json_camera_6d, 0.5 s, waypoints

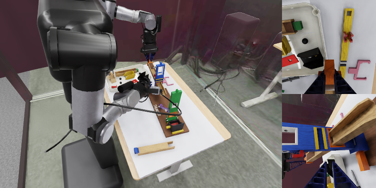R 64 -67 1027, 52 -30 80, -2 93 36, 12. L 62 -237 1187, 1 72 69, 96 -19 19, 16. Camera 821, 0 -69 -72
{"right": {"position": [0.064, -0.067, 1.027], "rotation": [0.853, 0.206, -0.480, -0.021, 0.932, 0.362], "gripper": 0.012}, "left": {"position": [0.062, -0.237, 1.187], "rotation": [-0.266, -0.663, 0.700, 0.964, -0.190, 0.187], "gripper": 0.016}}

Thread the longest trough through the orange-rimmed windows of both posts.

{"right": {"position": [0.064, -0.067, 1.027], "rotation": [0.853, 0.204, -0.480, -0.021, 0.932, 0.361], "gripper": 0.012}, "left": {"position": [0.066, -0.226, 1.178], "rotation": [-0.262, -0.664, 0.701, 0.965, -0.187, 0.183], "gripper": 0.000}}
